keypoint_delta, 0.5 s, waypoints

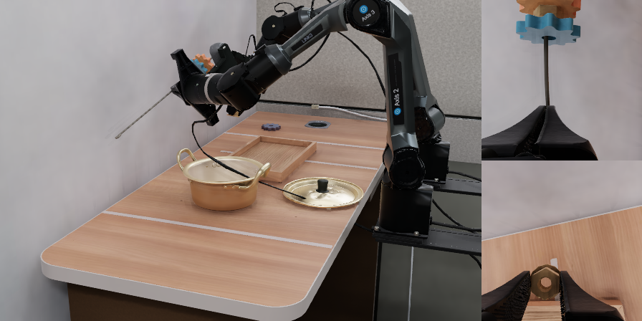R -17 379 1562, -48 87 -2, 48 29 83, 28. L -129 268 1292, -57 15 81, 42 90 13, 3. Camera 484, 0 31 95, 100 0 0

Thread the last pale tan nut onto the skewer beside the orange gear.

R516431468467451461434449408 L500500500498496499502504501
